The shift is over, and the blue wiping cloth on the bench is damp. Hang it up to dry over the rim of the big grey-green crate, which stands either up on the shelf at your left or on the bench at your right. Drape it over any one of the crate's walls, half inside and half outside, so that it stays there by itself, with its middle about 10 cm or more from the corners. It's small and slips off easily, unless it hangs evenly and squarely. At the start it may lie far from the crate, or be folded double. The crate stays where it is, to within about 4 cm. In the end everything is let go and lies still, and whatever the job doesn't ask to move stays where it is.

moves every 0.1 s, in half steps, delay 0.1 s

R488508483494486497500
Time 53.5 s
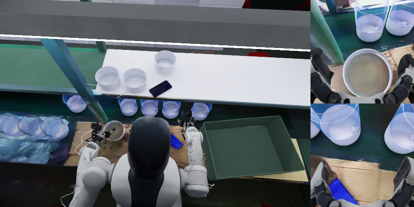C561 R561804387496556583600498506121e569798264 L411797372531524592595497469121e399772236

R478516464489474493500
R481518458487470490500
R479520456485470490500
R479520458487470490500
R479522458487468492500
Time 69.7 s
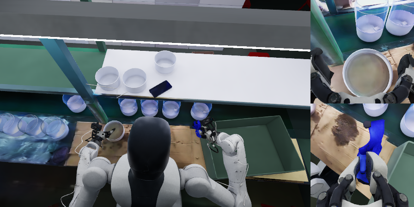C561 R577768349455568558586516548010e611761246 L411797372531524592595497469121e399772236

R567486506500520498491
R569488504498520498491e506472481
R573486503498520498491e510466479
R567490502498518496491
R563510501498518498491
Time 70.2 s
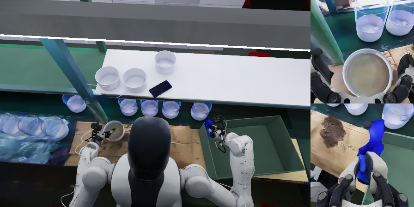C561 R594765351467569564594514533010e612758243 L411797372531524592595497469121e399772236

R564530500498520498491
R546528496498516500491
R517546492498510502491e484498468
R501566490500506502491e477500458
R498560484
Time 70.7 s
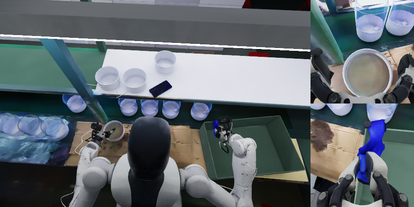C561 R603773351476570567597511523010e610758240 L411797372531524592595497469121e399772236

R484554486488502503491
R473558489484502500491
R456560487480500498491
R446552488480498498491e519466506
R442544491483498490491e523460509
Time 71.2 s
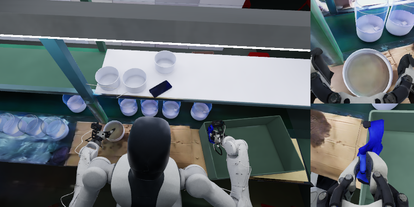C561 R596786349477578558597514519010e610755238 L411797372531524592595497469121e399772236

R441542491484500482491
R439540491488498481491
R445538493492498481491
R465526494495498489491
R475526495497498490491
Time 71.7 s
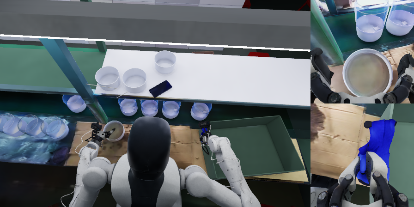C561 R584795347490585551598501518010e616748243 L411797372531524592595497469121e399772236

R488530497499500488491
R483532494497498490491
R487522495497498494491
R492518497498498496491
R496518498500500496491
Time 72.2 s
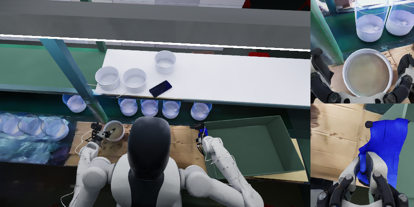C561 R582801348496586550598493518010e618745247 L411797372531524592595497469121e399772236

R498518496499500494491
R498516496
R496516497500500496491
R498516496
R498514496500500496491
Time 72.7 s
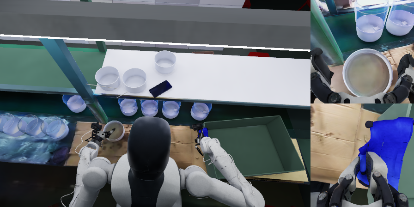C561 R582804348500586551598489518010e619744248 L411797372531524592595497469121e399772236

R498508496
R496504497
hold
hold
hold
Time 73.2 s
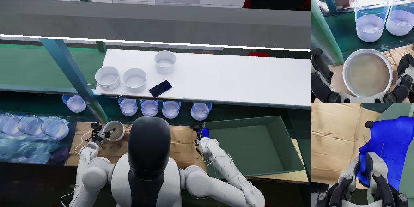C561 R582805347502586551598488518010e619743249 L411797372531524592595497469121e399772236

hold
hold
hold
hold
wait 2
R500500500500500500525
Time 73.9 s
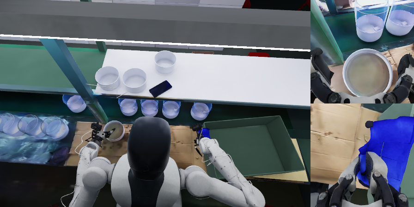C561 R582805347501586551598488518010e619743249 L411797372531524592595497469121e399772236

R500500500500500500525
R500500500500500500520
R500500500500500500505
hold
hold
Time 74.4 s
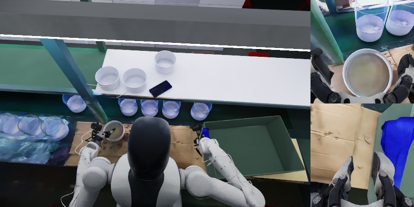C561 R582805347501586551598488518034e619743249 L411797372531524592595497469121e399772236

hold
hold
hold
R497472506503500508500
R492444515506498515500
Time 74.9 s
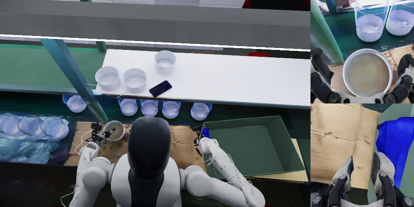C561 R580804347499587550598490519034e618744248 L411797372531524592595497469121e399772236

R499418522513502523500
R503410522516504528500
R507406521518506532500
R509404521518506532500
R510440515512504519500
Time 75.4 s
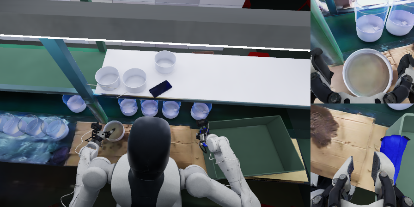C561 R578783351478578559597513520034e615750244 L411797372531524592595497469121e399772236

R511478509507504505500
R504498500
R504498500
R504498500
R504498500
hold
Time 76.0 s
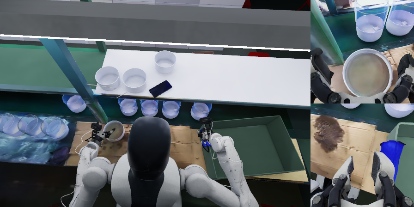C561 R579780352477576561597514519034e614752243 L411797372531524592595497469121e399772236

hold
hold
hold
hold
hold
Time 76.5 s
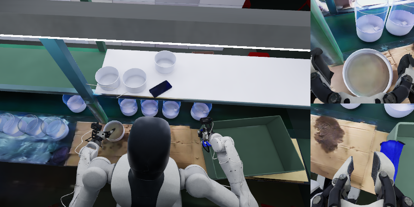C561 R579780352477576561597515518034e614752243 L411797372531524592595497469121e399772236

hold
hold
hold
hold
hold
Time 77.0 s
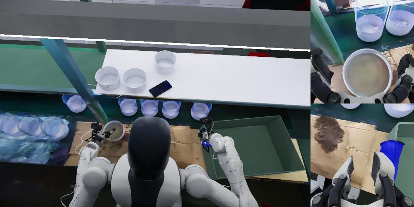C561 R579780352477576561597515518034e614752243 L411797372531524592595497469121e399772236

hold
hold
hold
hold
hold
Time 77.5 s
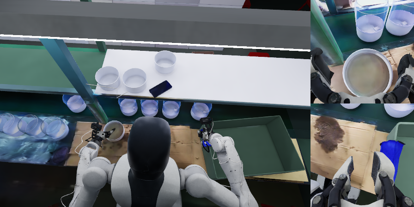C561 R579780352477576561597515518034e614752243 L411797372531524592595497469121e399772236

done
